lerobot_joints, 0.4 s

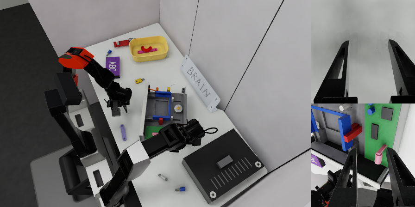R joints 1 114 -117 74 26 39, 356 -250 205, 29 48 -83, -42 -71 -56, 30. L joints -51 113 -72 38 -2 59, 211 54 48, 4 -23 -97, -92 37 -12, 43. Camera 107 -571 1157, 23 45 -86, 90 -45 0
{"right_j1.pos": 1.0, "right_j2.pos": 113.8, "right_j3.pos": -117.0, "right_j4.pos": 74.4, "right_j5.pos": 26.4, "right_j6.pos": 39.1, "right_grip.pos": 29, "left_j1.pos": -51.1, "left_j2.pos": 113.1, "left_j3.pos": -72.1, "left_j4.pos": 37.7, "left_j5.pos": -2.1, "left_j6.pos": 58.6, "left_grip.pos": 41}

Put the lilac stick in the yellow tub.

{"right_j1.pos": 1.0, "right_j2.pos": 113.8, "right_j3.pos": -117.0, "right_j4.pos": 74.4, "right_j5.pos": 26.4, "right_j6.pos": 39.1, "right_grip.pos": 29, "left_j1.pos": -56.1, "left_j2.pos": 117.6, "left_j3.pos": -76.2, "left_j4.pos": 33.2, "left_j5.pos": -8.7, "left_j6.pos": 45.4, "left_grip.pos": 41}
